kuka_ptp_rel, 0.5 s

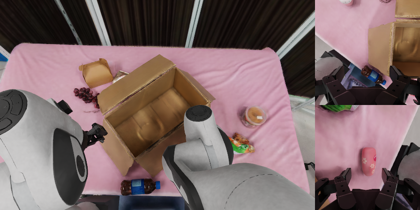R joints -17 -14 39 -169 6 134 33, 215 -196 69, -35 -21 -91, -82 -40 40, 59. L joints 37 -80 -38 -161 -38 85 -61, 234 176 298, 0 -1 -100, 65 -76 0, 85. Camera 161 -19 855, 36 0 -93, 2 -100 1

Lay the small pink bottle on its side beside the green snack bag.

R: PTP_REL {A1 3.94, A2 -15.71, A3 -7.53, A4 5.96, A5 -0.57, A6 -21.37, A7 -4.52}
R: GRIP(85.0)
L: PTP_REL {A1 -0.07, A2 0.00, A3 0.10, A4 0.02, A5 0.02, A6 -0.13, A7 -0.02}
L: GRIP(84.7)
